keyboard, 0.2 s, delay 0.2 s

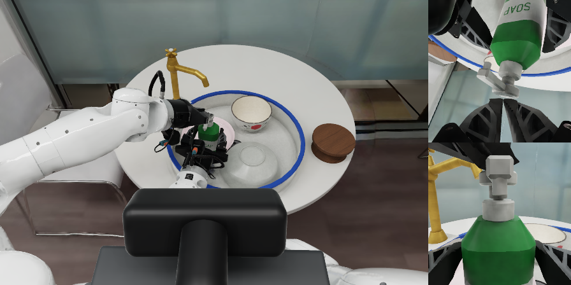R -15 682 624, 23 0 97, 97 0 -23, 62. L -18 596 617, 61 54 58, -78 26 57, 0. Camera 818, 0 76 65, 100 0 0

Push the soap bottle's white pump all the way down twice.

R> x41 L> a1 r6
